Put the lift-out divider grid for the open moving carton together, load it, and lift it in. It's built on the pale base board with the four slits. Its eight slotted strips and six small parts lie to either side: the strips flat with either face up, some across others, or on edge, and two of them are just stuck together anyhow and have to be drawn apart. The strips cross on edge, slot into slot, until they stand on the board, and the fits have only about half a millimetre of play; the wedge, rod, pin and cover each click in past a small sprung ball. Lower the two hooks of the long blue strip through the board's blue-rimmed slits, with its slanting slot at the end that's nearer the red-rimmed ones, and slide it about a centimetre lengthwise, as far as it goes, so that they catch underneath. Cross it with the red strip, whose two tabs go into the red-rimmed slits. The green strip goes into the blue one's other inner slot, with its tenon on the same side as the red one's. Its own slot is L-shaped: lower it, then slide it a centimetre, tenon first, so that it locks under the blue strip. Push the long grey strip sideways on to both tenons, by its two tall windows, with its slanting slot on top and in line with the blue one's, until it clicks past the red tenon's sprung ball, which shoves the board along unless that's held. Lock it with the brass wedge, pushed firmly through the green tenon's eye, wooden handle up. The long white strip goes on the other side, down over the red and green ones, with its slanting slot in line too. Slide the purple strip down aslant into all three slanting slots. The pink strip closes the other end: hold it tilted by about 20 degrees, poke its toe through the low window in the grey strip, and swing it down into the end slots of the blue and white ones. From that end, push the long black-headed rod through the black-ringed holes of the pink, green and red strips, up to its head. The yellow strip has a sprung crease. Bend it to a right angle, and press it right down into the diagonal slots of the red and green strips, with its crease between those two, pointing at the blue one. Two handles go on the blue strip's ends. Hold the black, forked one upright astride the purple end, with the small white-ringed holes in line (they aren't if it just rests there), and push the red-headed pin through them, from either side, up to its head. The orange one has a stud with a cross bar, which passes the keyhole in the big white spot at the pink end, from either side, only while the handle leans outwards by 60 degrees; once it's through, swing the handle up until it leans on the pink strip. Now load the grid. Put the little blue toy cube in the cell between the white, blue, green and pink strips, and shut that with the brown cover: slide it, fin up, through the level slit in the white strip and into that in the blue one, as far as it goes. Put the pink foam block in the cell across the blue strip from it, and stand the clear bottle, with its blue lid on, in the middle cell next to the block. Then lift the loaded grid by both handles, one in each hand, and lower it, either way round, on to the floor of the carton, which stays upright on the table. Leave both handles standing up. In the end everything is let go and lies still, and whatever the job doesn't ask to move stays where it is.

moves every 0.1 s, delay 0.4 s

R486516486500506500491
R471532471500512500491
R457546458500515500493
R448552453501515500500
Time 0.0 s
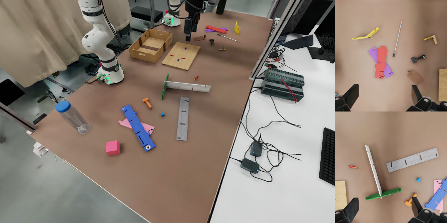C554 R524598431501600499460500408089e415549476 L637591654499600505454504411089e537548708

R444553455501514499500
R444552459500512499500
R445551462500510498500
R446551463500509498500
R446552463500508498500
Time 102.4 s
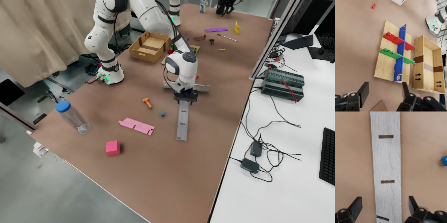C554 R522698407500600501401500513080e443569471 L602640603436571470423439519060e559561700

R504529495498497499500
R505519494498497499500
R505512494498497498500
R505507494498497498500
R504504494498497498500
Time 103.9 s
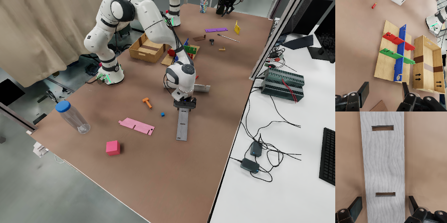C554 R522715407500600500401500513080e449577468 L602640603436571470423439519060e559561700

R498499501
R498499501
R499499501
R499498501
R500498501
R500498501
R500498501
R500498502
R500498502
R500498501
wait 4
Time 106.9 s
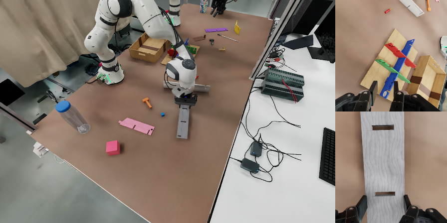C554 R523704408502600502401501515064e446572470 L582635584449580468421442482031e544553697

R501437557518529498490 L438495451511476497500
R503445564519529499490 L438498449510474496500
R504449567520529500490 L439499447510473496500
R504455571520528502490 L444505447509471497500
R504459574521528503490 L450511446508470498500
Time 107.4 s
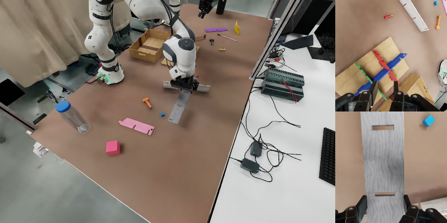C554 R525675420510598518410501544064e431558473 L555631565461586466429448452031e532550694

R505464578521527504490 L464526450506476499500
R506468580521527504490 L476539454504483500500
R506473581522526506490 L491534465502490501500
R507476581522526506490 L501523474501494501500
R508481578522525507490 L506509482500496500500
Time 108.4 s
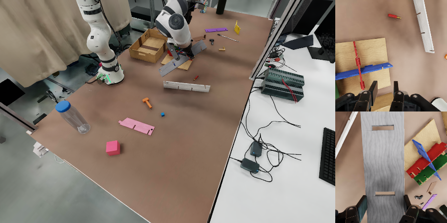C554 R531648481529577557459456580064e410546482 L526642541479592467455461420031e529556680

R507501560524521513490 L501503497
R507503555524520513490 L501503499
R506507547524518514490
R507511541525517515490
R507519534524515515490 L500498502
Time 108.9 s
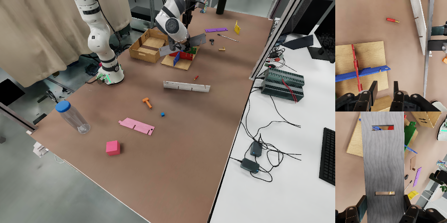C554 R533646507536562570484430570064e408546485 L526640539481592466456461419031e529556679

R506525531524513514490 L499498502
R506521520516508511490 L500499503
R506514510509504507490 L500499503
R508505503505502504490 L500500503
R509498501503501502490 L500500503
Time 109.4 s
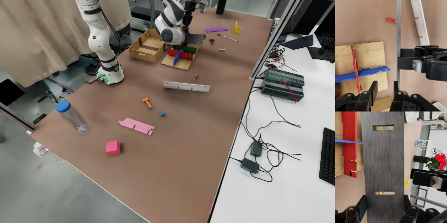C554 R533649526543544579510411545064e411546488 L527641538481592466456461419031e530557678

R509496501 L500500503
R508497500 L500499503
R508498500 L500499503
R506500500 L500499502
R504502499 L500499502
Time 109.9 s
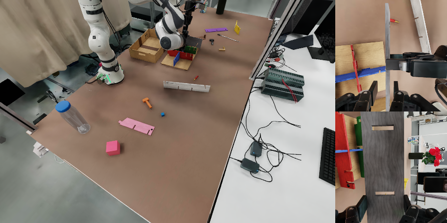C554 R533654530544540581518408535064e415548488 L527641538481592466456461419031e530557678

R502503499
R501502499
hold
hold
hold
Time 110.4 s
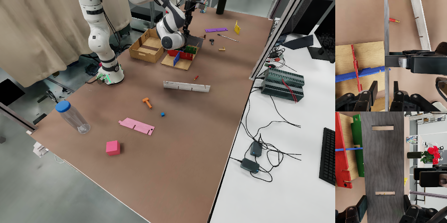C554 R534653530544539581519408534064e416548488 L527641538481592466456461419031e530557678

hold
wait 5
L499510496
L498521492
L497526490
L496528485
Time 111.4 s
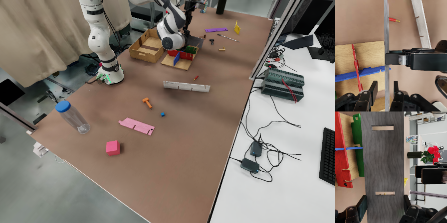C554 R535654530544539581519408534064e417549488 L526641539481592467456462419031e530557678

L495525483
L494522482
L495516483
L496512484
L497507485
L498505486
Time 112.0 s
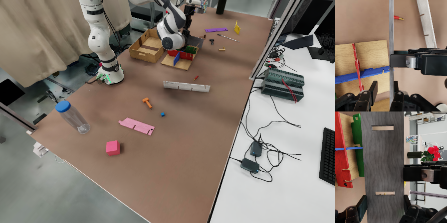C554 R535654530544539581519408534064e417549488 L526649539481593468456463418031e530559676

L499503487
L499503487
L499503487
L498503487
L498503488
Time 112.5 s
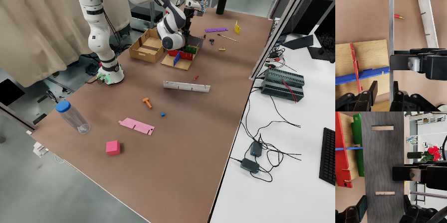C554 R535654530544539581519408534064e417549488 L525651538481593468456463418031e531560674

L498502491
L500501493
L501500496
hold
hold
L500499502
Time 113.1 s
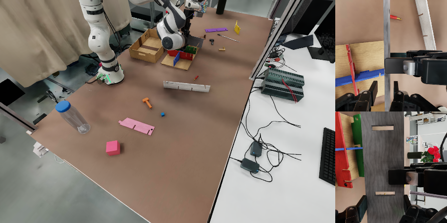C554 R535654530544539581519408534064e417549488 L525652535481592466456462419031e531561673

L499499502
L499499503
L499499503
L500499503
L500499503
L500500503
L504483509
L507467515
L508457527501502500500
L508454538501504499500
R489490501496495494490 L504464547499514494500
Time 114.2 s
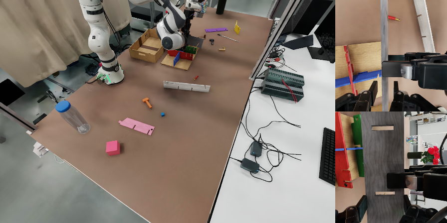C554 R535654530544539581519408534064e417548488 L525652534481592466456461419031e531560674

R477479502492490487490 L501477554497524489500
R473472504489484480490 L499488557496531486500
R472468504488480476490 L500494558496535484500
R475468505488478473490 L504496555495536482500
R477471506488477472490 L507496552495536481500
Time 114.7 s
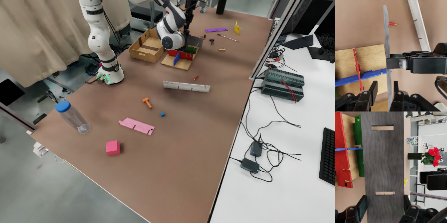C554 R533653530542540581514408538064e414548488 L529637542484592465447462424031e527554683

R480474507488476471490 L509496547494536481500
R483476508489476471490 L510496543495536481500
R486478508490476471490 L511497539495536481500
R488479508491476471490 L512498536496536481500
R492481509492475470490 L513499531496536481500
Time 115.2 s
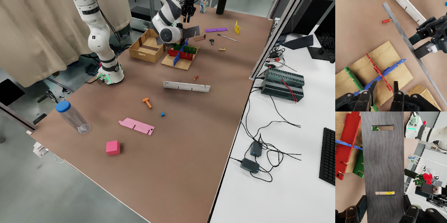C554 R525643531534541584476417550064e406545487 L530634557490594467415474453031e520547695

R495482509492475470490 L515500528497536481500
R499485509493475470490 L516501523498536481500
R501488509494475470490 L517502520498536481500
R503492510495475470490 L517503515499536481500
R505496510495474470490 L517504511500536480500
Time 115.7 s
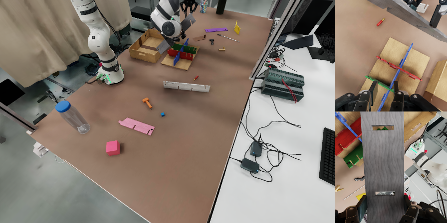C554 R519635534523542588433442546064e401544486 L534632568498594466400497497031e511544705

R508502510496474470490 L517505505501537480500
R511505510497474470490 L516506500502537480500
R513509511498474470490 L516508493502537480500
R515512512499473470490 L515510488503537480500
R516515512500473470490 L514514479504537480500
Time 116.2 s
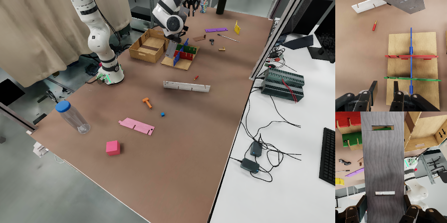C554 R516631537513543589405479524064e402544487 L541631573505593465410520540031e508544709

R518517513500473470490 L513515472505537481500
R520520513501473470490 L513524462504528487500
R521521513502473470490 L513533453503519493500
R522522512504473470490 L508529461502511498500
R523522512505473470490 L503522471501507501500
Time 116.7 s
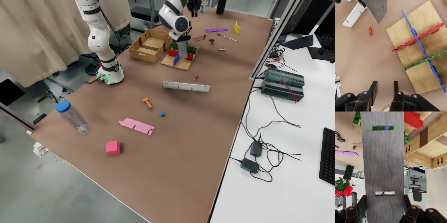C554 R518633541500543590403523489064e412547487 L548633571516592464448539576031e512544706

R524523511506473470490 L500512482500504501500
R525523511506473470490 L499504489500503500500
R526521510507473470490 L498500493500503500500
R527520510508473470490 L498500495
R529517510509474470490 L498502497
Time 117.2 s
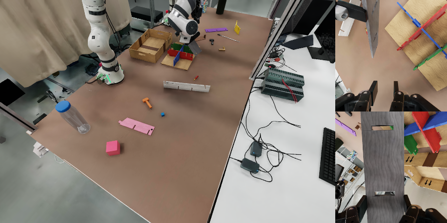C554 R522640545489543590428559463064e425553489 L552641561517592465462539584031e520547697

R530516510510474470490 L499504498
R531515509511473471490 L499504499
R531516509512473471490 L499502499
R539520509512476474490
R547526509512478476490
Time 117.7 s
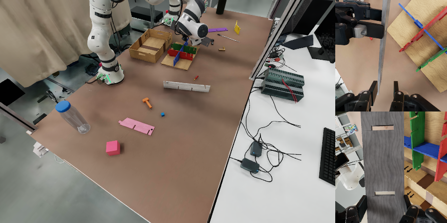C554 R529646547478542588470583453064e438562489 L552640560516592464463540584031e521547696

R539522507509484484490
R527517506506489491490
R516511504504493496490 L501500502
R509504503503496498490 L501500502
R506501503502497499490 L501500502
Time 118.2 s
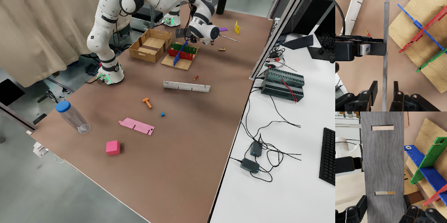C554 R539651550468541586511591461064e451574488 L551641559516592464464539585031e521547695

R504500503502497499490 L500500502
R504502503
R504502503
R503502502
hold
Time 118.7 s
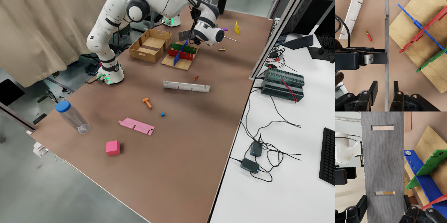C554 R542653550466539585515592464064e456582488 L552641559516592464464539585031e522547695

hold
hold
R499498500
hold
hold
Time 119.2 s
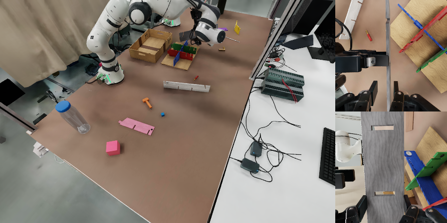C554 R544654551464539585516592465064e458585488 L551641559516592464464539585031e522548695

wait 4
L503510497
L505520493
L506525491
L507527487
L508524484
L508521483497499498500
L507516484497498498500
L506511484497498499500
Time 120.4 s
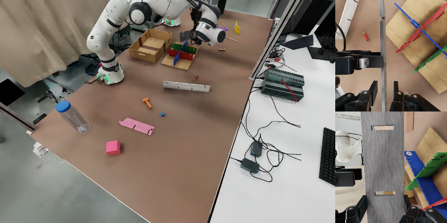C554 R544654551464539585516592465064e458585488 L552646560515593466465537586031e523548694

L504507485497498499500
L504503485497498499500
L504502486497498499500
L504502486497499499500
L504502487497499499500
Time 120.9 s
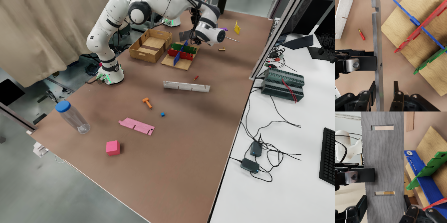C554 R543653551464539585516592465064e457584488 L553651559515593467465536586031e526550691

L504502487497499499500
L502503489
L500503491
L499501495
L500500498
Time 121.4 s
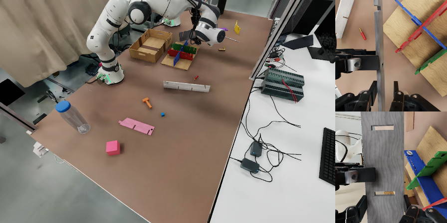C554 R543653551464538585516592465064e457584488 L553651558516593466464537586031e526550690

hold
L501498502
L500498502
L500499502
L500499502
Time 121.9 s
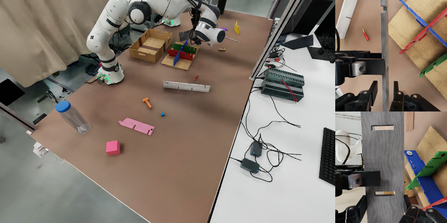C554 R543654551464539585516592465064e457584488 L554652555516592464464539585031e528551688

L500499502
L500499502
L500499502
L500499502
L500499502500500500468
L500499502500500500468
L500499502500500500471
L500500502500500500481
L500500502500500500491
L500499501500500500493
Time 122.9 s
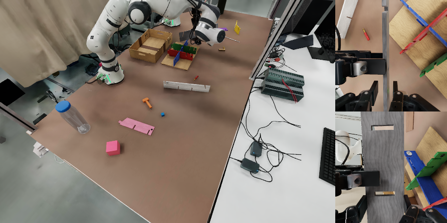C554 R543654551465539585516592465064e457584488 L554652555516592464464539585019e527551688

L500499501500500500493
L500499501500500500493
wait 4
R500501500500500500520
R500501500500500500520
R500501499500500500520
R500501499500500500514
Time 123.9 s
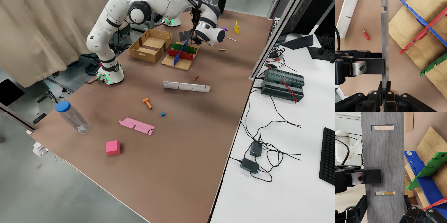C554 R543654551465539585516592465064e457584488 L554652555516592464464539585007e527551688

R500501499500500500506
L500502501
L499502500
L499502500
hold
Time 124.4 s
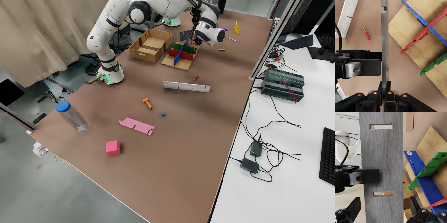C554 R543654551465539585516592465084e457584488 L554651555516592464464540585007e527551689

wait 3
R506494484
R512487470
R515483463500496494460
R516483463500492489460
R513492475499486481460 L485498525502494503493
R510500488499481475460 L471495550504488507493
R507508501499477471463 L452491569507482509493
